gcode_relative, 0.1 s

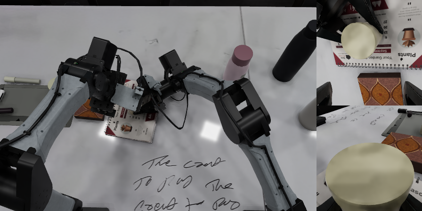R 348 131 41, -42 88 -22, 90 43 -2, 49. L 328 174 141, 25 -16 -95, -92 26 -29, 76. Camera -47 33 900, 42 2 -91, 2 -100 -1

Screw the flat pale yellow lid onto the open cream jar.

T1 G91 G1 X0.0 Y0.0 Z0.0 A0.0 B0.0 C0.0 S7.0
T2 G91 G1 X-3.4 Y-4.1 Z-0.3 A-1.4 B-1.9 C6.0 S70.9
